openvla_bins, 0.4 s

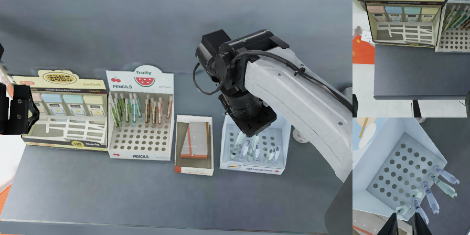R 161 9 641, 35 34 87, 48 74 -48, 18. L -271 -5 466, 2 9 100, 100 0 -2, 98. Camera 706, 0 -56 -83

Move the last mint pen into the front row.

127 128 136 116 125 134 44 128 128 128 128 128 128 255
